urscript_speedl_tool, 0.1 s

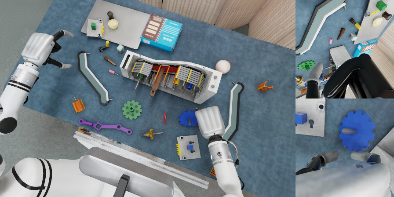R 217 676 80, 8 99 9, -24 -7 97, 24, tips 3 98 121, -8 121 145, -14 81 85, -30 80 74, -46 82 67. L -285 563 321, 68 69 24, 14 -45 88, 95, tips 12 70 143, 24 157 146, 22 86 74, 40 82 70, 57 84 62. Camera 751, 1 97 25, 100 -1 0

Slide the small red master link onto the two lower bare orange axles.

speedl(in_tool([0.069, 0.020, -0.018, -0.11, -0.18, -0.67]), a=5) # right
rq_move(199) # right
set_thumb([0.000, 0.000, 0.000]) # right
set_index([0.000, -0.009, -0.003]) # right
set_middle([0.000, 0.000, 0.000]) # right
set_ring([0.000, 0.000, 0.000]) # right
set_little([0.000, 0.000, 0.000]) # right
speedl(in_tool([0.000, 0.000, 0.000, 0.00, 0.00, 0.00]), a=5) # left
rq_move(0) # left
set_thumb([0.000, 0.000, 0.000]) # left
set_index([0.000, 0.000, 0.000]) # left
set_middle([0.000, 0.000, 0.000]) # left
set_ring([0.000, 0.000, 0.000]) # left
set_little([0.000, 0.000, 0.000]) # left
